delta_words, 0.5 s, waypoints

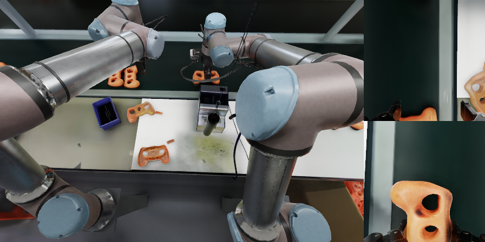R 117 713 576, 0 100 0, 1 0 100, 64. L -184 607 550, 0 100 0, -4 0 -100, 87. Camera 757, -2 92 40, 100 2 0

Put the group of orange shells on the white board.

R right 1 up 23 away 1 tipaway 0 close 40 L tipaway 0 open 1
